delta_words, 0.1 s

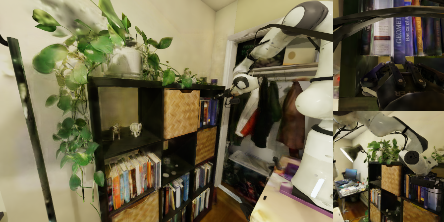R 448 75 1055, -55 42 72, -80 0 -61, 29. Camera -46, 0 19 98, 100 -2 0

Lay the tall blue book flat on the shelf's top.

R right 11 up 6 near 16 tipaway 1 ccw 1 close 29
